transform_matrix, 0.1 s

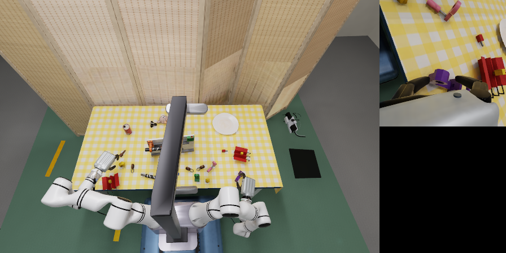R 235 -395 61, 63 33 -71, 77 -38 51, 42, tips -7 69 134, -6 131 141, -14 89 85, -32 88 81, -51 93 79. L 329 374 193, 19 -32 -93, 87 -39 31, 31, tips 13 69 134, 16 122 140, 20 86 84, 37 87 77, 56 94 73. Camera -163 -44 1365, 53 -3 -85, -5 -100 1
right matrix: 0.102 0.774 0.625 0.235 0.865 -0.380 0.329 -0.395 0.492 0.507 -0.708 0.061; gripper: 0.042; thumb: -0.007 0.069 0.134; index: -0.006 0.131 0.141; middle: -0.014 0.089 0.085; ring: -0.032 0.088 0.081; little: -0.051 0.093 0.079
left matrix: 0.463 0.866 0.190 0.329 0.863 -0.392 -0.318 0.374 -0.201 0.311 -0.929 0.193; gripper: 0.031; thumb: 0.013 0.069 0.134; index: 0.016 0.122 0.140; middle: 0.020 0.086 0.084; ring: 0.037 0.087 0.077; little: 0.056 0.094 0.073

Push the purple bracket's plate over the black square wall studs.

right matrix: 0.101 0.774 0.625 0.238 0.864 -0.380 0.330 -0.393 0.493 0.507 -0.707 0.054; gripper: 0.048
left gripper: 0.037
